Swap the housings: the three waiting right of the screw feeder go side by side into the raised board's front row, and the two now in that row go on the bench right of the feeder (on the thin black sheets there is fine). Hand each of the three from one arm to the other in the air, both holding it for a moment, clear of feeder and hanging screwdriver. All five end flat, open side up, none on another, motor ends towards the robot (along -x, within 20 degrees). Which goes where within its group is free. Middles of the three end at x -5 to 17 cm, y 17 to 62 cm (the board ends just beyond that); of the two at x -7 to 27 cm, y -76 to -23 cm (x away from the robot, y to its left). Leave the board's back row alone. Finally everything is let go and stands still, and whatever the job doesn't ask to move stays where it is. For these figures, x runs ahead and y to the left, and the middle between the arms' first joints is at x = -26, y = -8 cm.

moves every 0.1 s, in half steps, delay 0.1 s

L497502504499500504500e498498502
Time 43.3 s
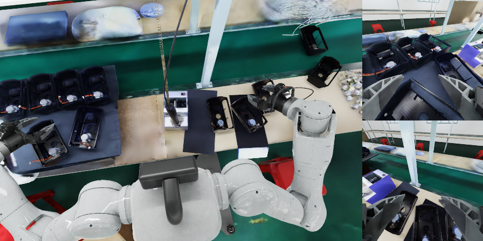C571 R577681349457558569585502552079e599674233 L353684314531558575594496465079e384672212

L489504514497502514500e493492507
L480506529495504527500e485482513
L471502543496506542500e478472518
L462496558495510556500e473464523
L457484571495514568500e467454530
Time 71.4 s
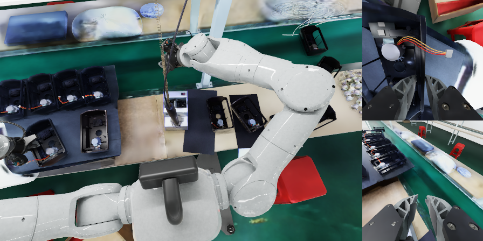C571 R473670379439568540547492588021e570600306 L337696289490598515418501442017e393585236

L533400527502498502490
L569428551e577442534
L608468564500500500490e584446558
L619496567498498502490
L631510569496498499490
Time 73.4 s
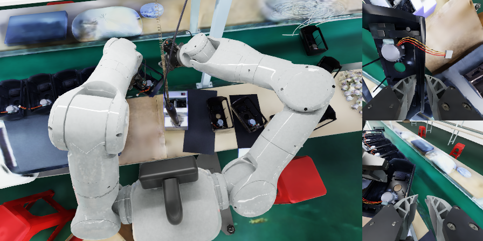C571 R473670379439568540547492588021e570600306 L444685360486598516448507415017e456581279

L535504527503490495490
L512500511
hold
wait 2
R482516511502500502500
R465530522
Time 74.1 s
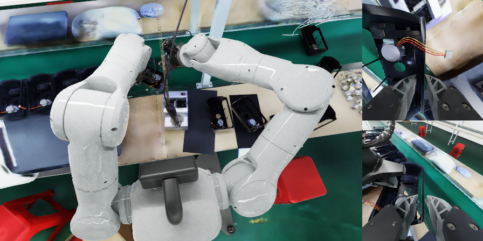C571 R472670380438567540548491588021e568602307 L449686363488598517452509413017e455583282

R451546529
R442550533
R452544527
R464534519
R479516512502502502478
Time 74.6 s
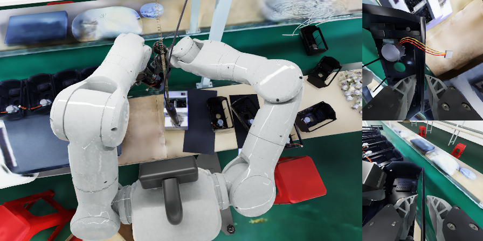C571 R461680386438568540547491588021e559606314 L449686363488598517452509413017e455583282

R491504502500502502478
R496500499500500502491
R496500499500500502494
R496498499500500502494
R496498499500500500494
R496498499
R496498499
R496500499
hold
L502500500500500500518
L502500500500500500518
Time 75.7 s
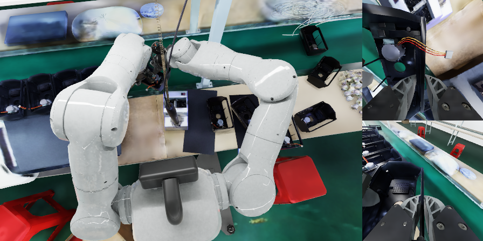C571 R460681387438567541548491587006e557607315 L449686363488598517452509412019e454583282

L502500500500500500514
Le468498506
L496472497e458488494
L499444494
R526500491500502502495 L494422501
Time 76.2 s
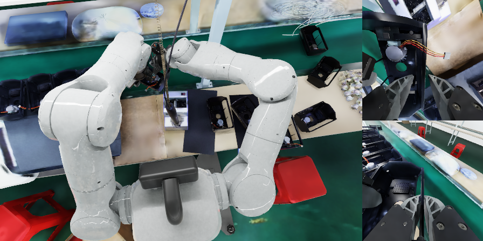C571 R460681387438567541548491587006e560607314 L449681362488598516452508412033e450582281

R551500482498506502495 L492422500500500502500
R594500468498510500495 L494452501e476488489
R621500455498512502495 L497482505e476496497
R638502450498514502495
R639500448497516504495
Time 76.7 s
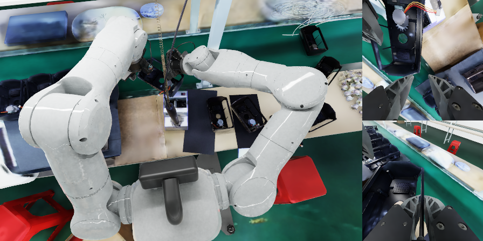C571 R483682378441567545556494583006e578608303 L448671362488598516452508413033e447579278

R641498447497516504495e627540403 L494500499
R639500446497516504495e622562390 L494500499
R638500450497516504495
R638500454497516505495
R638500464499518506495
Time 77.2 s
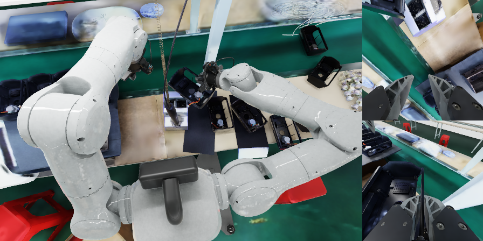C571 R521684365448569550566496575006e603625277 L448670362487598516452508413033e446579278

R636502472498520508495
R634504482500522510495 Le487500502
R637502489502522509495 Le487500502
R648514495499524506495e491544421
R653524500497526504495e496510438
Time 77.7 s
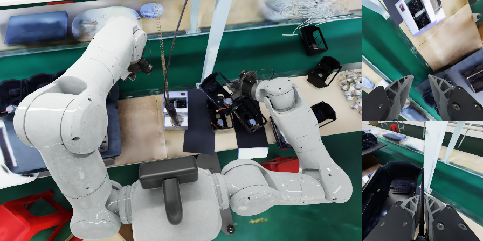C571 R556686360454567558578499562006e609657252 L448671362487598516452508412033e445579278

R653532508498526502495
R650534514498524502495
R648534523498524500495
R647534529500526500495
R642534532500526500495
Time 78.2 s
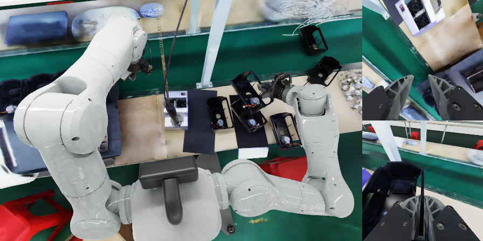C571 R594693365467567567590500544006e609656246 L447671362487598516452508413033e445579278

R640538534498526502495
R639534540500526502495
R639534540500526500495
R635552537498524498495
R607564534498518500495
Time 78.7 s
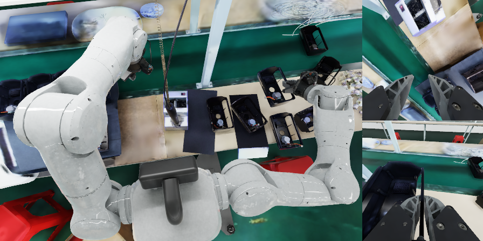C571 R629703376482565573597501523006e610648256 L447671362487598516452508413033e445579278

R580546516496514497495
R551550498495508495495
R529560500497504495495
R535618491489502492495
R524640482487500493495
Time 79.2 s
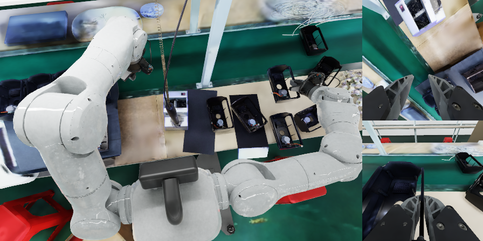C571 R641714380488564576599502514006e607635276 L447671362487598516452508413033e445579278

R509642485493500496495e443556613
R497620483491500494495e444546599
R498584477490498490495e461530564
R500542478489494492495
R504508493
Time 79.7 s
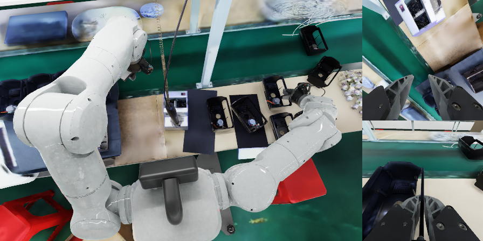C571 R641733378490567574599500514006e599640293 L447671362487598516452508413033e445579278

R500502498
hold
hold
hold
hold
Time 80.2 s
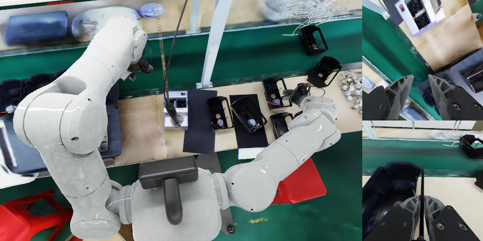C571 R641733378490567573599499514006e599640293 L447671362487598516452508413033e445579278

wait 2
R502504498500504500495
R504508499500506500495
R502510498500508502495
R502510498500508502495
R498508498500504502517
R498502500500502500517
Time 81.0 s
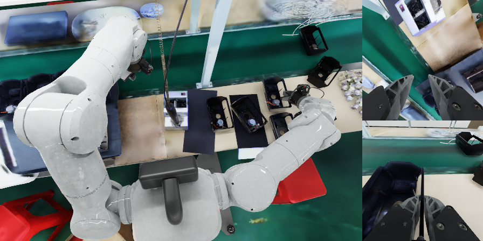C571 R643735377493567574600500509009e599640293 L447671362487598516452508413033e445579278

R500500502500500500512
hold
hold
hold
hold
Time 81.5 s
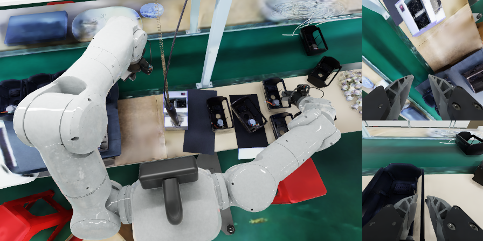C571 R643735378494567574600500509021e599637292 L447671362487598516452508413033e445579278

R499476496
R500452492
R496416481504498501500
R487398471504496501500
R454424442504484503500
R423458415504470503500e506418448
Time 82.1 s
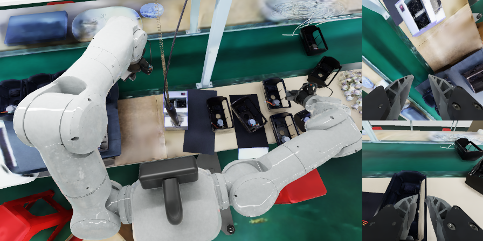C571 R638719370489568573599499516021e601622286 L447671362487598516452508413033e445579278

R409492394500466502500e500436459
R407500396500466502500
R407506394498466502500
R411512393498466502500
R431510415498474502500
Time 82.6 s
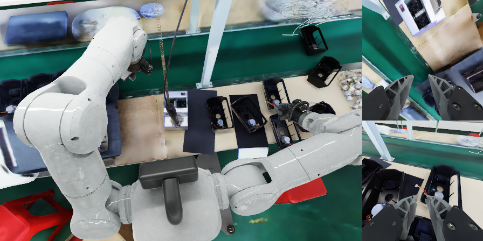C571 R614720343466567565588500547021e600609280 L447671362487598516452508413033e445579278

R453508440498482500500
R477502471500492500500e503492486
R495502487e507498485
hold
hold
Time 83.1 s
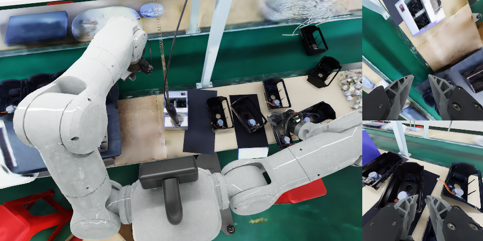C571 R608720335460568562585501553021e599607280 L447671362487598516452508413033e445579278

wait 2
R489510514
R478518530500502500500
R459530551500504502500
R451540562
R452546556502502502500e521544496
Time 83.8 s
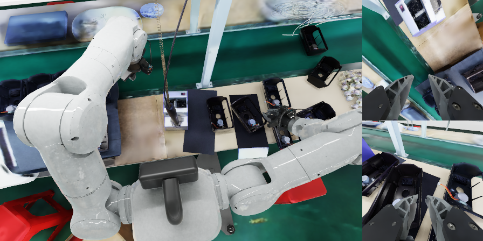C571 R602726345462568563586501551021e601610280 L447671362487598516452508413033e445579278

R466548546e524552491
R477538534
R484528527
R493518513500500500478
R499506504500500500478
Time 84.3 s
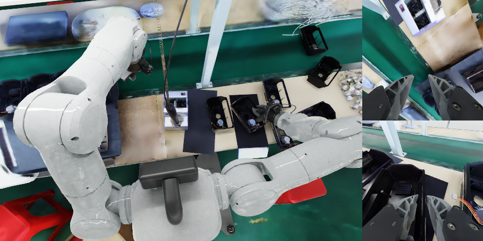C571 R596734352462567564587501550009e604619280 L447671362487598516452508413033e445579278

R502502500498500500491
R502502498498500500495
R502502498500500500495
R502502500500500500495
R502476500
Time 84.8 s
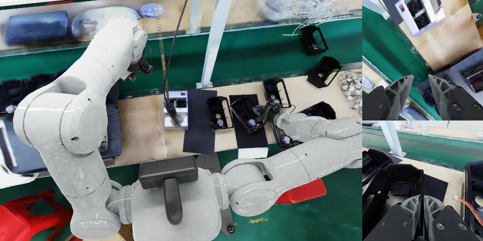C571 R596734353462567564587501550006e603617280 L447671362487598516452508413033e445579278

R500450500
R497404504
R495374503
R470366506503494496495
R442372505503492496495
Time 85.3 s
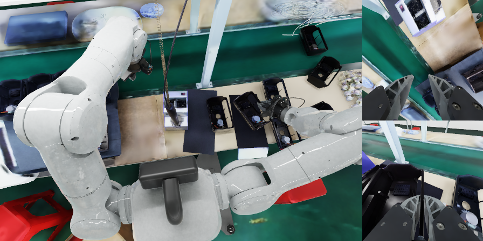C571 R594712352462568563586501551006e595601279 L447671362487598516452508413033e445579278

R404396503502488498495e448414465
R381418505502484498495e454432464
R361432511502482500495
R360440517502482500495
R359450521502482500495
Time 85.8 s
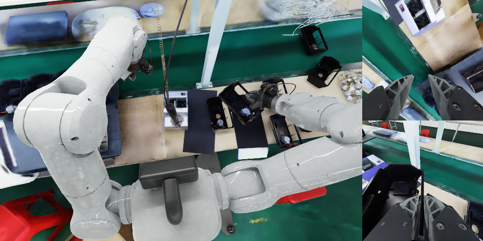C571 R566693354455569557579500561006e583584274 L447671362487598516452508413033e445579278

R358456525504482499495
R357462531504482499495e485492505
R355470530502482498495e491502516
R354474536504482501495
R354480538502480498495
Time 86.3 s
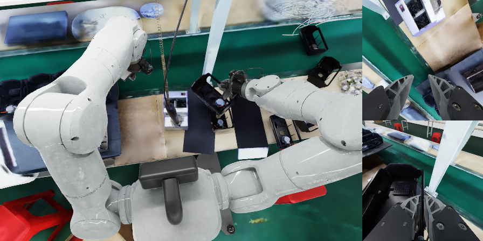C571 R531684362449568553570498571006e576580278 L447671362487598516452508413033e445579278

R359486543502482498495
R358488547504484499495e462520568
R360494548502484498495e457526571
R358494549502484498495
R360496549504484499495
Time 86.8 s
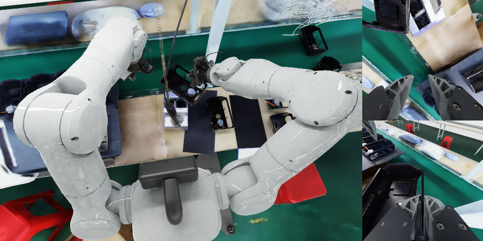C571 R496681374444568547560495580006e564584294 L447671362487598516452508413033e445579278

R360498548504484499495
R366498549502484498495e429540561
R368496547502484498495e430546555
R397496537502488500495
R424498524502492500495
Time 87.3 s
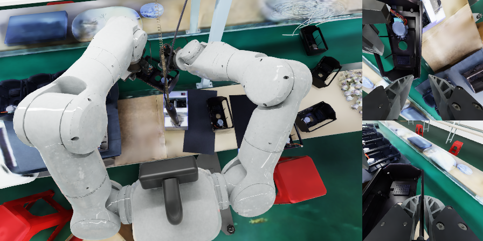C571 R465681385439568541549491587006e547591307 L447671362487598516452508413033e445579278

R463498513
R485496503
R498498502
R498498502
R498498502
R498496500
R498498500
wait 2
L504520501
L505542503500500498500
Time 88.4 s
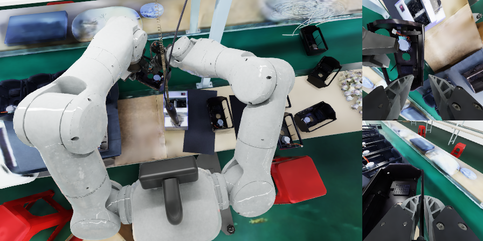C571 R460681387439568540548491587006e542594309 L448672363487598517452509412033e445579279

L508562500499502496500
L506570499
L504558499
L502544498498502500500
L500522500500502498468e488508508
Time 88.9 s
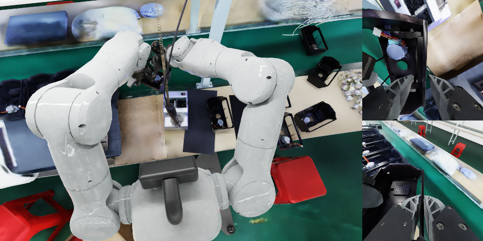C571 R460681387439568540548491587006e542594309 L450685363490598517451510413033e445583283

L498510498500500500468e489502504
L502502498500500500481
L504502501500500500485
L504502501500500498485
L504500501500500498485
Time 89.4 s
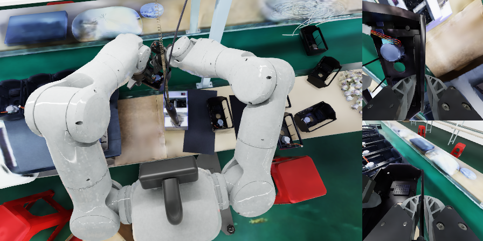C571 R461681387439568540548491587006e542594309 L449687363490598516452510413017e444583284

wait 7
R498498500500500500517
R498498500500500500517
R500498500500500500512
L494500499
R515490495 L494500499
R529478485 L494500499
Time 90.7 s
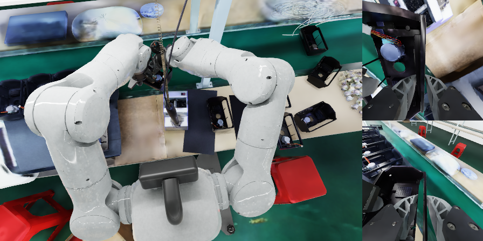C571 R460680386438568540547492588021e545592307 L450687363491598517451510413017e443583284

R555462472 L494500499
R575452460
R596462458500506500500 L479496484497510504490
R611480457498510502500 L460492466497518505490
R618504458496514501500e604494447 L424488440497528505490
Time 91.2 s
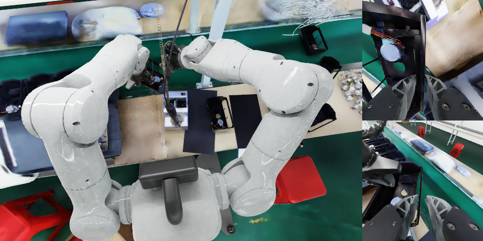C571 R480671376439568541550492586021e559586297 L446686360490598516445508417017e440581280

R618514462498516502500e604508449 L398484420495536507490
R616522460497516504500 L381486411495534505490
R616520460497516504500 L380486415497534504490
R616522460495516503500 L378490415499530504490
R616522458497516504500 L378490417500528502490
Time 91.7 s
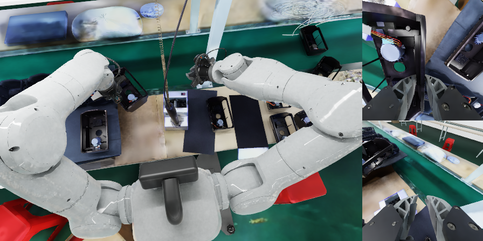C571 R509676367444568547561495579021e581587282 L416683340489598517420501440017e425574263

R613526455497518504500e579532422 L378492418500528498490e400504409
R611528453495518503500e572534416 L374492424500526498490
R605530452497520504500 L376494426500524498490
R606534450497522504500 L376494428503522496490
R601544443498524502500 L375494430505522495490
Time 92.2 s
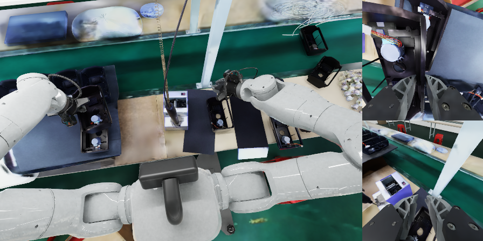C571 R537684355450568554573499569021e594591265 L383681319493598518407500464017e402579240

R598550440498524502500 L372492434505522497490
R587562432496528501500 L374500436505522497490e443570419
R580570428496530499500 L376508438507522497490e466552446
R559582420496530499500 L406550449502514498490
R545590417496532501500e517522505 L438586465500506498490
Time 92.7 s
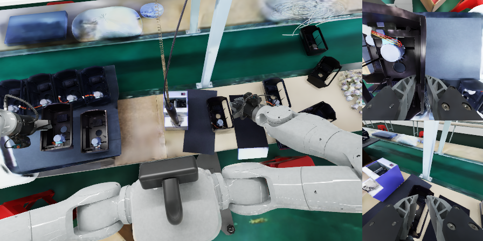C571 R558698340465567565587498549021e596591256 L353685304497597523401500485017e386593223

R527598424495526503500e532544523 L477598481e482516529
R521602437495522503500 L493592493e486506538
R511584457494514501500 L498570489
R505566475494506501500 L505546493
R504534491 L502518498500500498518
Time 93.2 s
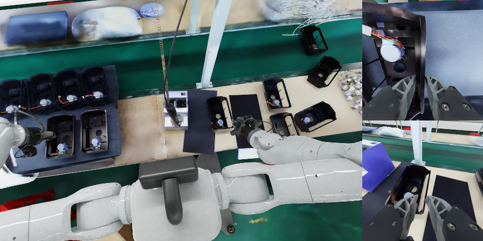C571 R562718328474568569594500535021e602600261 L350704302498597522401501485017e382598227

R504516493 L504506499500500498518e505488515
R503504496 L500502500500500500514e507484516
R503504496 L499502496
R503504496
R503504496
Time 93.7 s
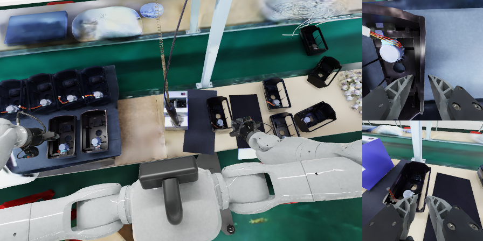C571 R562720328474568569594501534021e603603262 L350705302498597523401502485033e382597228

R503504496
hold
hold
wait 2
R498508520500506500500 L500490500
R496516538500514502500 L500478500
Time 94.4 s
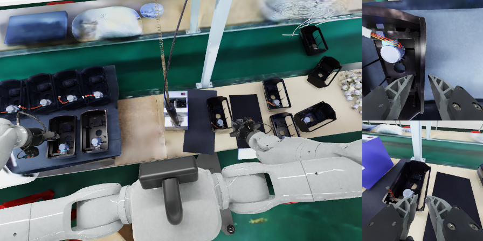C571 R563722328477569569595500532021e605607262 L351704302499597522401502486033e383596228

R489526565501520504500 L500458502
R487532585501522504500 L499444504
R482536580503516507500 L497438504e533456511
R484538568505510505500 L495438503e538454516
R489534547 L492454498
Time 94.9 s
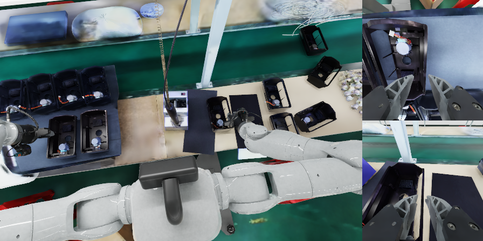C571 R561731344486569571598502517021e610625264 L351691302499597523401503486033e388590228

R489526535 L496468499
R494512519500500500478 L498482502
R498500510502500500478 L495492503e513486517
R500494508502500500491 L496498501e511488516
R499494504502500500495 L493500495
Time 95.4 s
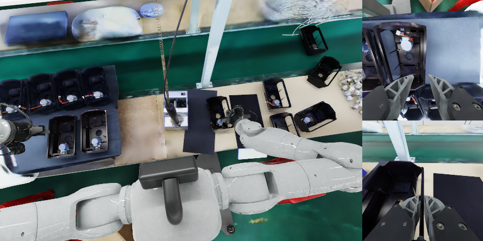C571 R560735348486568572599503517006e611634265 L351687302499597523401502486033e392585230

R497496504500500500495 L496500497
R497496504500500500495 L496498499
R497496504
R498496502
R498496502
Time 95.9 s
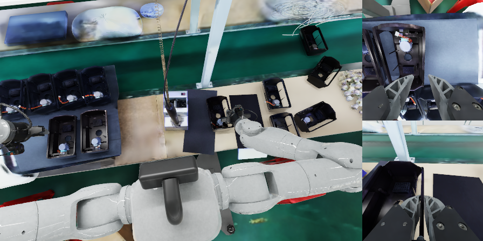C571 R560735348486568572599502517006e611634265 L351687302499597522401502486033e392585231

hold
hold
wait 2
R500474500 L518498512500496500500
R500448500 L536496522498492500500
R499400504502498500495 L574490537498488500500
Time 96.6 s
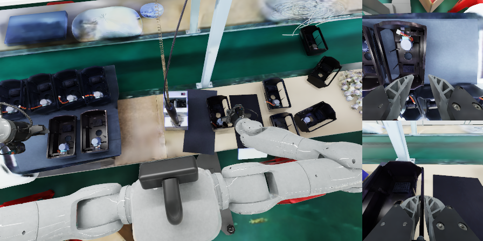C571 R560730348486569572599503516006e610627263 L353687304498597522402502482033e395583233

R498370502 L598488550498484500500e551458543
R490356510505480497495 L615486558498484500500e569448561
R481358515505462497495 L615490556496482501500
R464378526505452495495e462414466 L619490556494482501500
R446398534505446495495e478460489 L617488558494482501500
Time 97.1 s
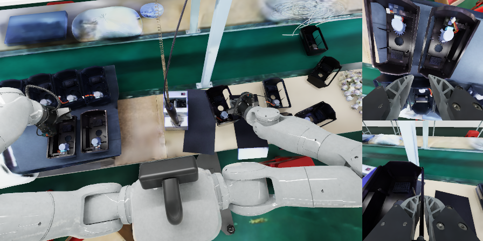C571 R554698350469568566592503539006e605605258 L380682319494598521408503461033e411574245

R413424546505448495495 L617488560496480501500
R391438556505454495495 L615490558496480501500
R364456557504460499495 L615490560496480501500
R364468559504470501495 L610486563498478502500
R359484553502476500495 L609484567500476502500
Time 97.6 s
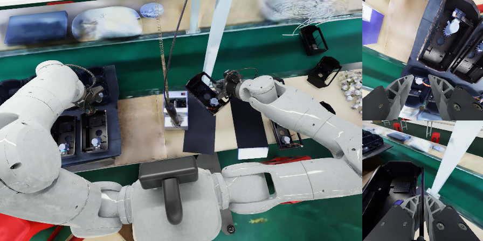C571 R527682362449568553570497571006e602607271 L410678335491598517419503441033e437570261

R351494554500478498495e413448638 L607484566500474502500
R341506552501476496495 L606482570500472500500
R350514548501480496495 L606480574502472498500e526522536
R362512550501484496495 L599480577505470497500e495518536
R361506552501484496495 L604482574505468493500
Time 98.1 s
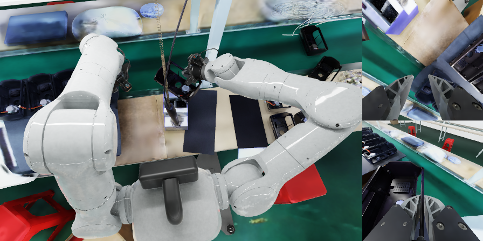C571 R490680376442567546558494582006e581602298 L436673353487598516440505420033e454575271

R364502550502484498495 L576486558503476495500
R365502551502484498495e391526566 L553490543503484496500e484516529
R396504540500488498495e415530548 L524496523502490498500e470506516
R425504530500492498495 L517500507
R464504517 L504502499
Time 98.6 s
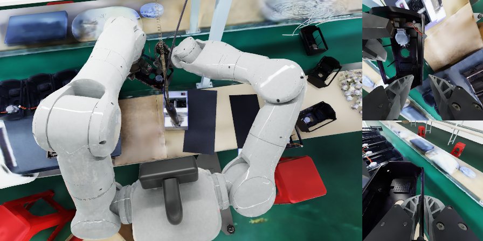C571 R461680386438568539547492588006e558603313 L447670362487598517453509412033e452579277

R489504506
R504504503
R504502503
R504502503
R504502503
R504502503
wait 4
L502520500
L504540503
L502556500500502502500
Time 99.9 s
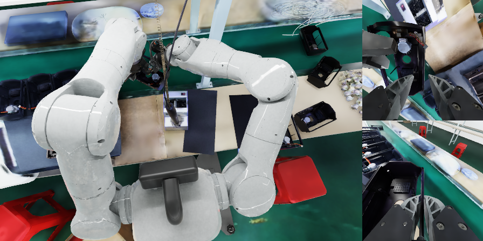C571 R460680387438568539547492588006e554604314 L448674363488598517453509412033e452580278

L502562502e481516525
L500552500e473514523
L508542500
L504522501500500502468
L500508498500500502468
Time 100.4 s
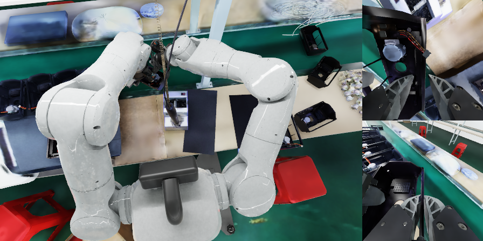C571 R460680387438568539547492588006e554604314 L448685363487598517452509413019e449583283

L500500500500500500481e485500501
L500500500500500500485e484500501
L500500500500500500485
L500500500500500500485
hold
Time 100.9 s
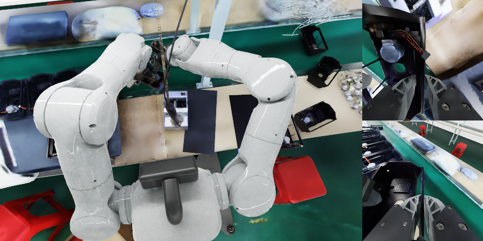C571 R460680387438568539547492588006e554605314 L448686363487598517452509413017e448583283

hold
hold
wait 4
R498500500500500500517
R498500500500500500517
R500500500500500500512
